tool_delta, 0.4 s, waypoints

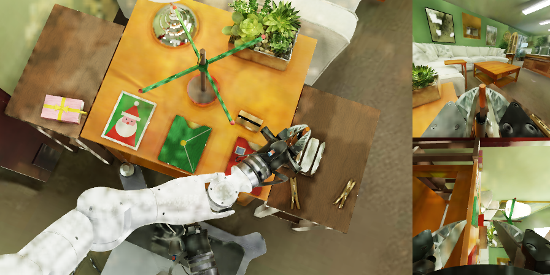R -53 1301 101, -27 7 96, -2 -100 6, 65. L 267 1172 281, 79 13 60, 61 -5 -79, 12. Camera 1336, 0 98 22, 100 0 0

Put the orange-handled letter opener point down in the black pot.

R500500500500500500499 L483495500500502496488
